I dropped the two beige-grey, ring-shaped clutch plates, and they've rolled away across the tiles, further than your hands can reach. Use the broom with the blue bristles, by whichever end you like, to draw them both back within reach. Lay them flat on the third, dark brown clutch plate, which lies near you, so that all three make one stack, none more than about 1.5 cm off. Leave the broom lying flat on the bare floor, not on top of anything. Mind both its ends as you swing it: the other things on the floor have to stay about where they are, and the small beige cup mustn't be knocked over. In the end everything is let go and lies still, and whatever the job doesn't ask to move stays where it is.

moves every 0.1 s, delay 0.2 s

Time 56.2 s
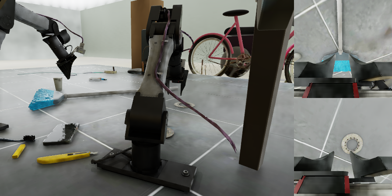C514 R531551483514585550595502470057 L397536508547586517538497408047

R505494506
R505495506
R504496504
R503498502
R502499501
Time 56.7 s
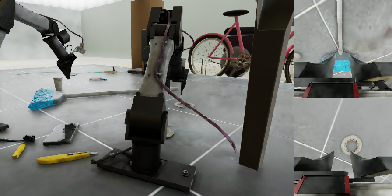C514 R532550485515585551595502469057 L397536508547586517538497408047

hold
hold
hold
hold
R500504500
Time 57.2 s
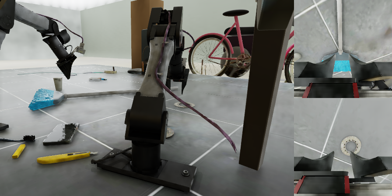C514 R533550485515584551595501469057 L397536508547586517538497408047

R501509500
R502520501
R502531499
R501542494496501501500
R500546491495500501500
R499540491496500501500
R498533491496500501500
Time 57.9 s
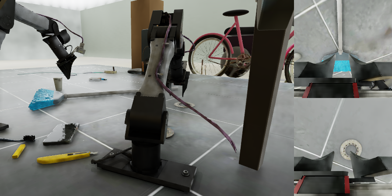C514 R534558488517583554595502468057 L397536508547586517538497408047

R498525492497500501500
R498521492497500501500
R497518492497500501500
R497516492497500501500
R497514492497500501494
